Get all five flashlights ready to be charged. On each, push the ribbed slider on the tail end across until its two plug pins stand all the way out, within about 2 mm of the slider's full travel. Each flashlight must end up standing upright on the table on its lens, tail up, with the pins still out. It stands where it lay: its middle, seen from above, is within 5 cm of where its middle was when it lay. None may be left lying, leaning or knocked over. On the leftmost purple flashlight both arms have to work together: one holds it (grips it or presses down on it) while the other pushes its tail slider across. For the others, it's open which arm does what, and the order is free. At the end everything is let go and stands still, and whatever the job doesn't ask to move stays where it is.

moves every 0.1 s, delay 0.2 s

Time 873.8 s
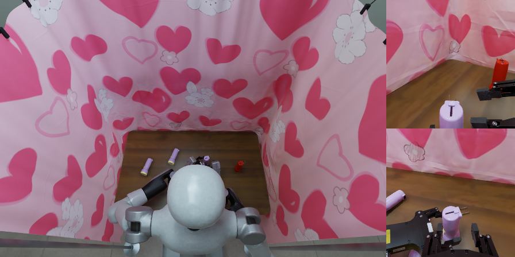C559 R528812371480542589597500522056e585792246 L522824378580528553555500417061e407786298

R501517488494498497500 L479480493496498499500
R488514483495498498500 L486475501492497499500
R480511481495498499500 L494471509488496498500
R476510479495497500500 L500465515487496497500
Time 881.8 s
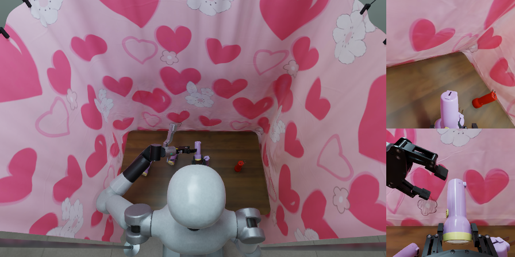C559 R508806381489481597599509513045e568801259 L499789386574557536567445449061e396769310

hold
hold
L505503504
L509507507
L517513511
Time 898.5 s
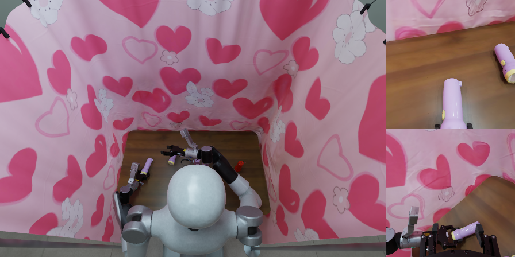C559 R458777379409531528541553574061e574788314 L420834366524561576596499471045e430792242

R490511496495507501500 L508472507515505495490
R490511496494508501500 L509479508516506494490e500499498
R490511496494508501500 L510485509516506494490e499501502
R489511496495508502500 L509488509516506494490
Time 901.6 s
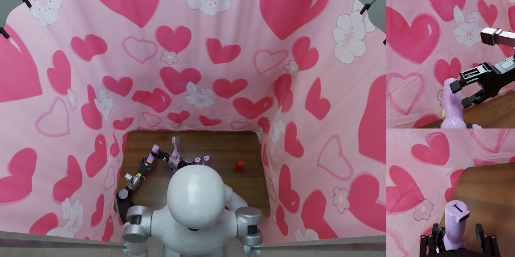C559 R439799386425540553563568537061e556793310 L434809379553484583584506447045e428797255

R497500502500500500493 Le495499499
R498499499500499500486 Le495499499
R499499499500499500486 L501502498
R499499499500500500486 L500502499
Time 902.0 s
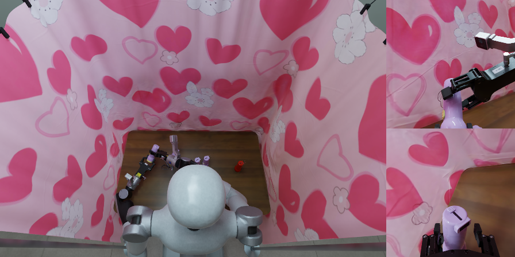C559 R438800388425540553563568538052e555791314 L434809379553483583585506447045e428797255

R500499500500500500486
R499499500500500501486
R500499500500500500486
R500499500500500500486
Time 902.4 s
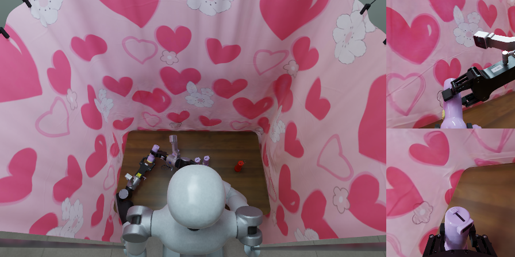C559 R437800387425540553563568538036e555791314 L434809379553483583584506447045e427796255

R500499500500500500493
R500499500500500500493
R500499500500500500493 L500501499500500500518
L499501499500500500518
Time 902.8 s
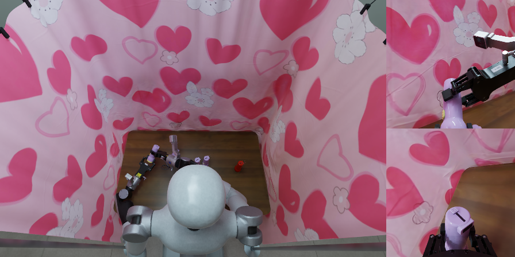C559 R437800387425540553563568538036e555791314 L434809379553483583584506447045e427796255

R500500500503499499490 L497501496498500500514
R499501500506498498490e509493511 L496503492
R498503499510495496490e513490515 L492503486495498502500
R498504500514493494490 L489504481493497503500
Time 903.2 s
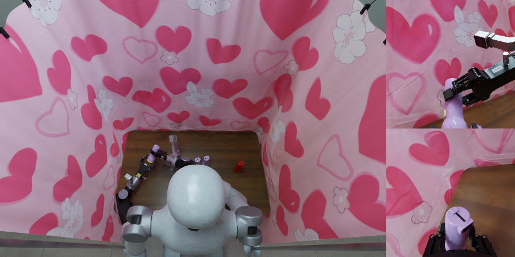C559 R437800387425540553563566540036e556790315 L433809378553484583585505447061e427795253

R495506498515493493490 L487502481490496503493
R492508495515493493490 L488500484488495504493
R489509494515493494490 L489496486488494505486
R488510494515493494490 L489494487487494505486
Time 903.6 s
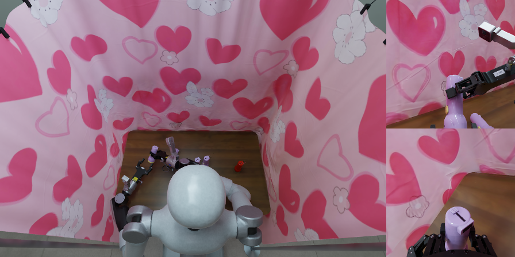C559 R435802386423536553564549559036e559787319 L427810372548497587588502452056e426792244

R487511493515493493490 L489493489487494505486
R486511492515493493490 L489492491487495505486
R486514492514493494490 L490493494487495505486
R485518492514492494490e491492509 L490492497487494506486
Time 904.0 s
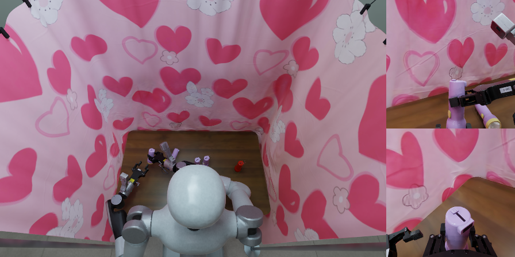C559 R430807384422532553562528573036e558784322 L422807368540517590591499459037e425787236

R485520492514493493490e489492507 L492493499488494505486
R486518493513494494490 L494493500489496504486
R489512494508495497490 L496496500493497503486
R494512496505497498490 L499497503496498503489
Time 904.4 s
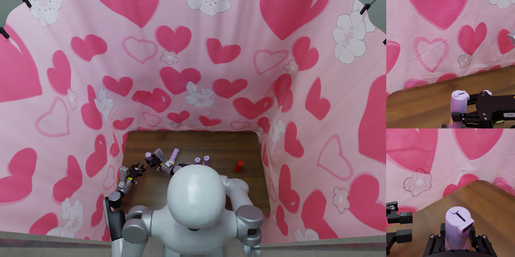C559 R425814381420529552556508582036e554782324 L419805367531536588594499467018e422785234

R496510498505498498490 L501501505496499502491
R495511496504498498490 L502501506497499501494
R496507497 L501501504
R498506497 L503502503
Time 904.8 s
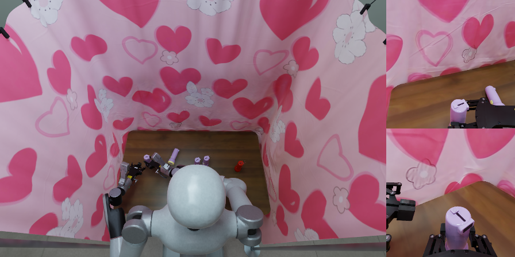C559 R423818380419528551554500584036e552782324 L418805369528541587595500470000e420785235

R499506498 L503503504
R499508498 L503504505
R499507498 L503505506
R499507498 L503506506
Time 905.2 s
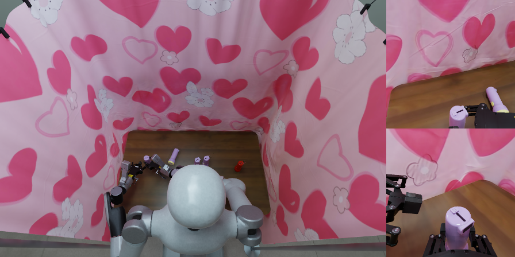C559 R423821380419528551554500584036e551782324 L419805370528541587595500470000e419786237

R498504498 L502504503
R498502498 L501503501
R499501498 L500502500
R499501498
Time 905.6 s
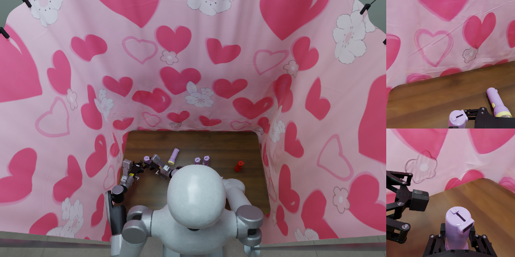C559 R423822380419528551554500584036e550783323 L420806372528541587595500470000e419787239

R499501498
R499501498
R499501498
R499501498
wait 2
L503502508
L505504517
L507503522
L507503522
L505506514
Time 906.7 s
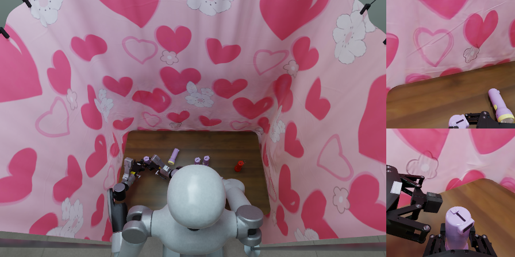C559 R422822380419528551553500585036e550783323 L421808377527542587595500470000e418788242

L502510506
L500509501
L500508500
L503508499
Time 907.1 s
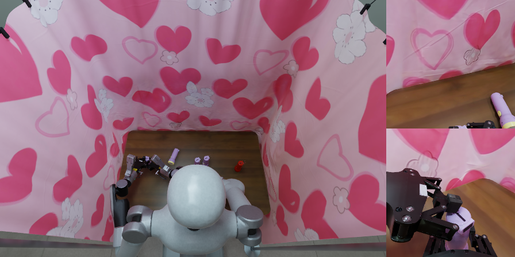C559 R423822380419528551553500585036e550783323 L422809381528540587595500470000e418790246

L506508499
L509507499
L510507499
L510507499
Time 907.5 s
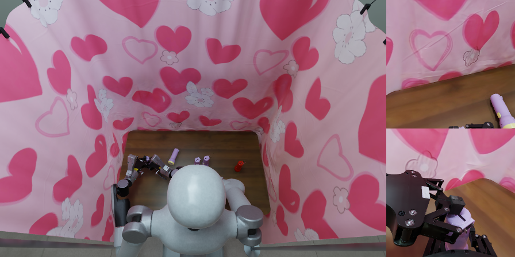C559 R423822380419528551553500585036e550783323 L424810382528540588595501470000e419791247

L510507499
L507507498
L506508498
L505500498
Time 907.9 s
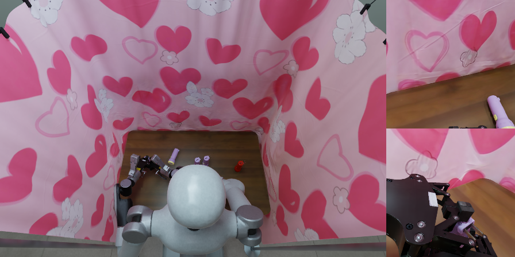C559 R423822380419528551553500585036e550783323 L427810382527540588595501470000e420791247

L505492497
L500491490
L492491487
L490496486
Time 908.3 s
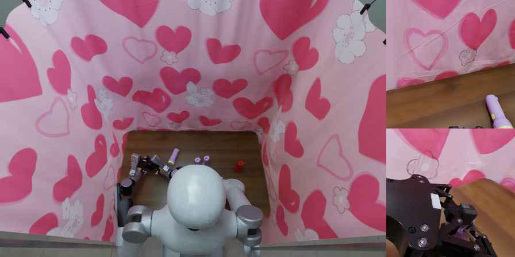C559 R422822380419528551553500585036e550783323 L428808380528541587595500470000e420791246

L492496488
L494496490
L495497492
L496497494
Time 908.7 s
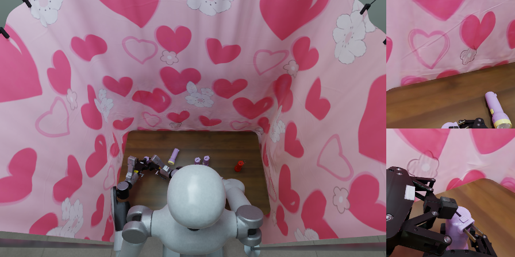C559 R422822380419528551553500585036e550783323 L424807376527542587595500470000e420789242

L496497494
L496496494
L496497494
L498497496
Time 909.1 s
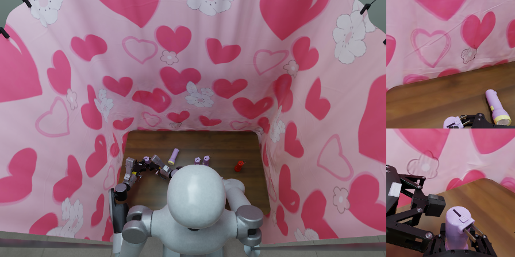C559 R422822380419528551553500585036e550783323 L422806374527542587595500470000e420788240

L500498498
L501498499
L501498499
L501498499
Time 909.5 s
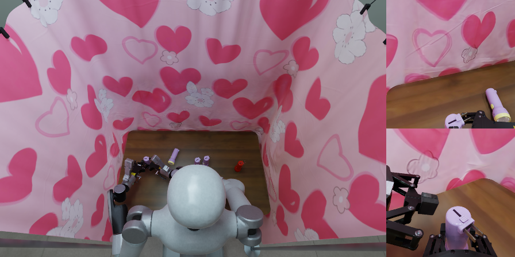C559 R422822380419528551553500585036e550783323 L422806373527542587595500470000e420787239

hold
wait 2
R501500500500500500524 L504499502499500501519
R501500500500500500524 L508499504499500501519
R502498500500500500521 L515497507498501501528
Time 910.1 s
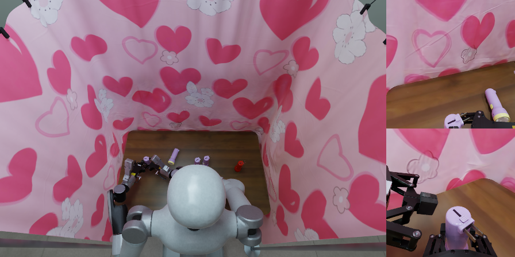C559 R422823380419528551553500585040e550783323 L422806372527542587595500470003e420787239

R502496499501500500507 L520497509497501501517
R511492493 L523495511497501501524
R519489487 L524495511497500501516
R529489492497500502500 L523494511497500501523
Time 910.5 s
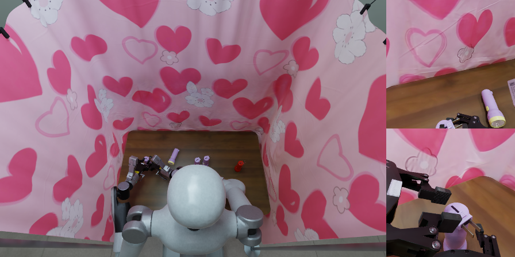C559 R425822379419529551554500584061e554783323 L429805375527546585595500470035e420789243

R534488499495501503500 L524494510497501501516
R525490504497502502500 L516496507499501501510
R522492510495502502500 L513497506499501501505
R525492515491502504500 L513499506
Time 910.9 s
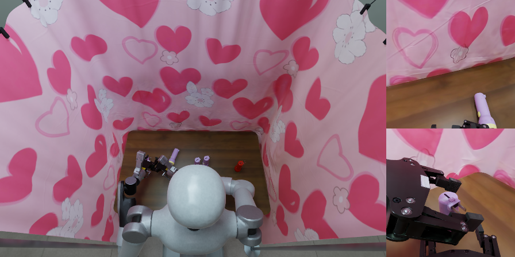C559 R436820377419530551555505583061e565783323 L437804378527550583595500469058e420792249

R530491521492504504500 L515497507498500501500
R529490521492504503500 L514502504
R529490520491503504500 L514505502499501501500
R529490521492503504500e520498495 L513508499498501500500
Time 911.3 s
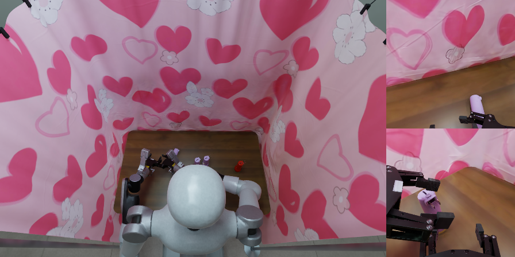C559 R446819382420533550557517580061e572782322 L442804380526552581595500469061e421794252

R530490521492504503500e518498494 L511511498497500500500
R530491520490504504500 L510514497
R529491520491503504500 L510515496498500501500
R530491522492504504500 L510516495497500501500e500498496
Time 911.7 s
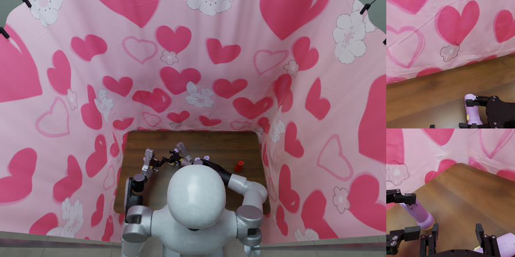C559 R459817390421537548560533573061e581781320 L447807379526554580595500469061e423794253

R530490523492504503500 L510516495
R530491523492504503500 L510516495497501501500
R530490523492504503500 L509516494497500501500
R531491523491504503500 L509515495497500501500
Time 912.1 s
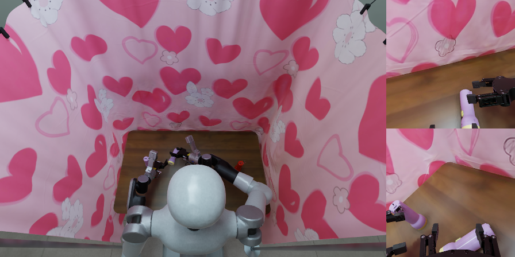C559 R469816396421540547561545565061e586779319 L450812378526556579595500469061e423794251

R530490523492504503500 L510516495
R531491524492504503500 L510516495498500501500
R531491523491504503500e506496499 L510516494497500501500
R529491522493504503500e505497500 L510515495
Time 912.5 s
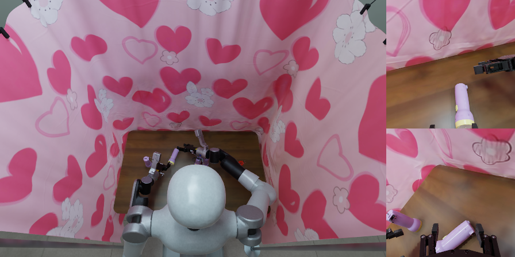C559 R483814404421543544562558553061e591776319 L454818376525559577595501469061e425794250

R517492514496503503500 L506510497
R514495511496502502500 L505509497498500500500
R513493512496501502500 L504508498
R515493513497502501500 L504509498
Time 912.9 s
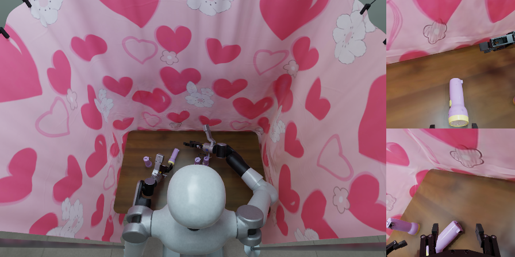C559 R491813409421545543561565545061e592775319 L457821374525560576595500468061e427794249

R512493511498502501500 L503507498
R509494509 L503507498498500501500
R507494508499501501500 L503506498
R506494506 L502505499
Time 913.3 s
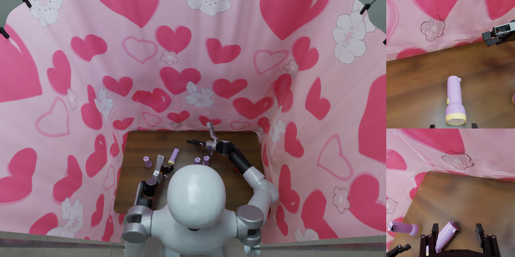C559 R496812413422546542561568541061e593773320 L459824373525561575595500468061e427794248

R506494507499501501500 L502504499
R506494506 L502505499
R506494507499501501500 L502505499
R503494505 L501504499
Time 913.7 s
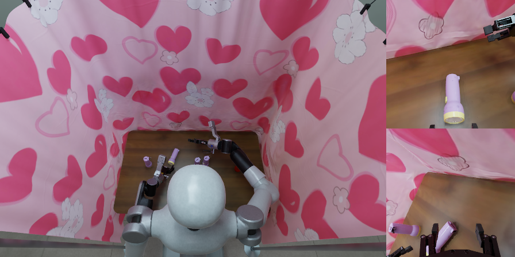C559 R499812414422546542561569538061e593773321 L460825373525562575595500468061e428794248

R501494504 L500503499
R500495502 L500502499
R500495502 L500502499
R499495502 L500502500
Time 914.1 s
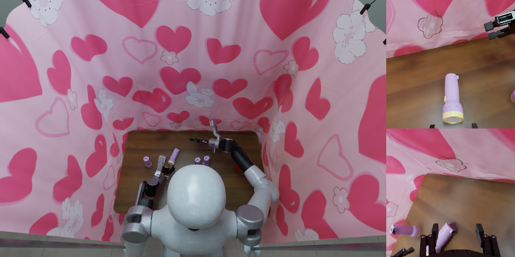C559 R500811415422546541561570537061e593772321 L460825373525562574595500468061e428794248

R499495502
R499495502
R499495502
R499495502
R499497501
R499498500
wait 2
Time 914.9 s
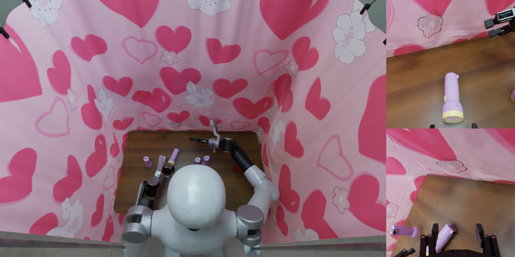C559 R500810416422546542561570537061e593772321 L460826373525562574595500468061e428795249

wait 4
L501505504
L503510508
L506517515
L508523521
L508520522
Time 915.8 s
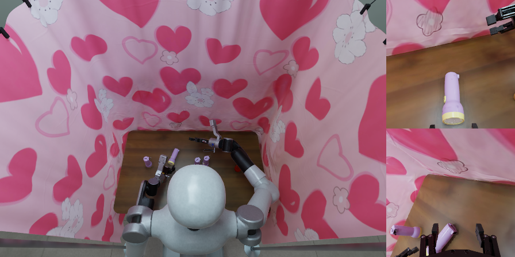C559 R500810416422546542561570537061e593772321 L461830376524562574595500468061e429796251

L507514521
L505507516
L503504511
L501501506500500500493
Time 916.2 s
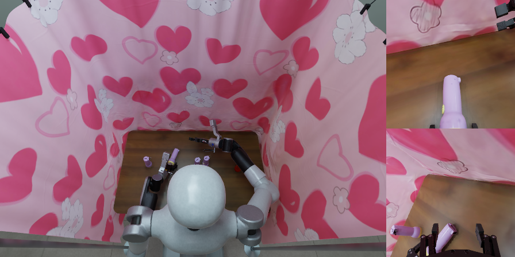C559 R500810416422546542561570537061e593772321 L464837383525563574595500468061e431798258

L500499502500500500493
L500499500500500500486
L500500500500500500486
L500500500500500500486
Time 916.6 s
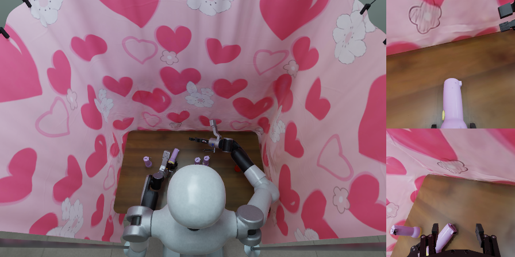C559 R500810416422546542561570537061e593772321 L464837385524563574595500468052e432799260

L500499500500500500486
L500499500500500500486
L500499500500500500493
L500500500500500500493
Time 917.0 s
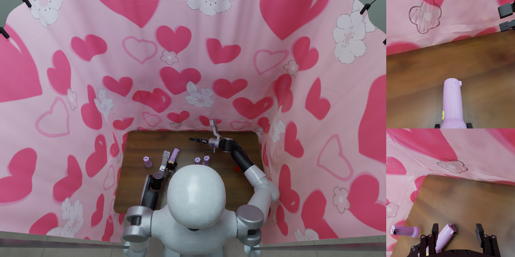C559 R500810416422546542561570537061e593772321 L464837385524563574595500468045e432799260

R499498498 L501492501502500499493
R497496495 L502483501504501498490
R494493489 L504472503510502496490
R492491485 L505466505514502495490
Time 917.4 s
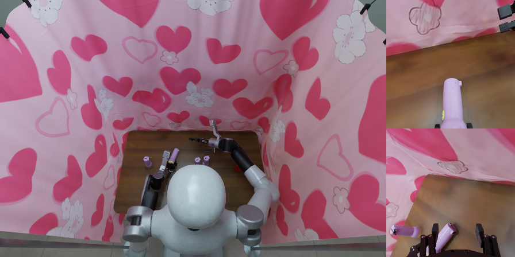C559 R499809415422546542561570537061e594772320 L465834385526561575595500468045e432798259

R491489483 L507473505516502495490
R491489483500499501500 L509480506517503494490
R491489482 L510487505517503493490
R492490483 L509489506517503493490
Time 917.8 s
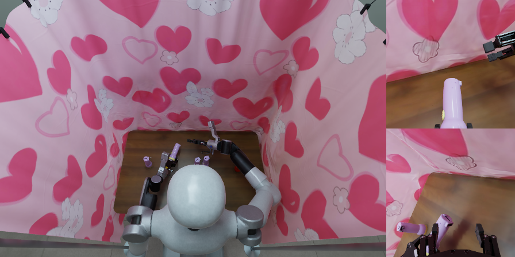C559 R496805409421546542561570538061e596773318 L468822388533540586593500464045e431797255

R491489483 L510489506517503493490
R491489483500499501500 L510489506518503493490
R491489482 L512488507518503493490e499503509
R492490483 L511488507517503494490e499504514
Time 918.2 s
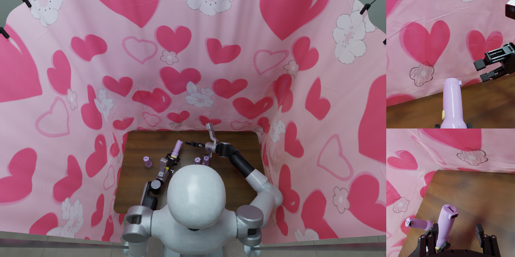C559 R492801402421545541560570538061e598774316 L472817391539512591592500460045e432797254

R493492487 L508490506513502496490
R495494491 L506494505509502497490
R498497495 L504496502505501498490
R499499498 L501498501
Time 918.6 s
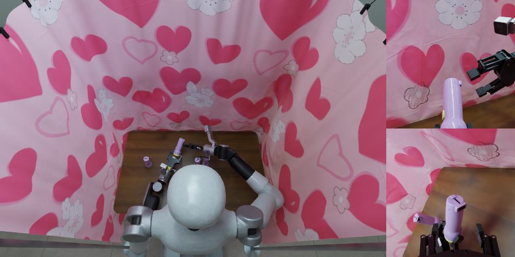C559 R489798397421545541560570538061e599774315 L476813393542492590591501458045e433798258

L500498500
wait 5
R494503503
R489506506
R480510509
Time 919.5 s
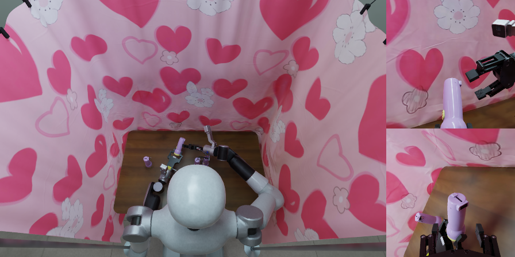C559 R489797397421545541560571538061e598774315 L476813393542491590591501458045e433799259

R475513513
R477511511 Le492499502
R483508508 Le491499502
R491503504501499500493
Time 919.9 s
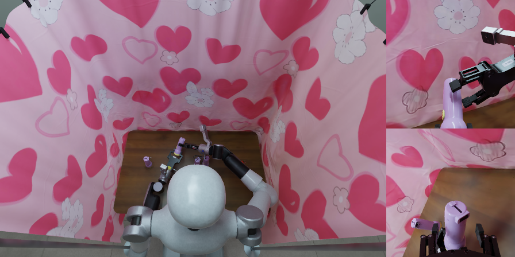C559 R481803402421545541560571538061e592776318 L476812393542490590591501458045e433799259

R496501501501499500493
R500499501500500500486
R500500500500500500486
R500500500500500500486
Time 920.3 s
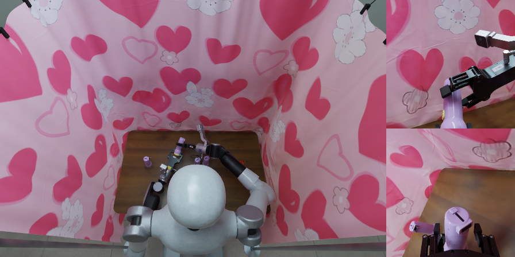C559 R479804403420545541559571539052e589777320 L476813393542491590591501458045e431798259

R499500500500500500486
R499499500500500500486
R500500501500500500486
R501500501500500499486
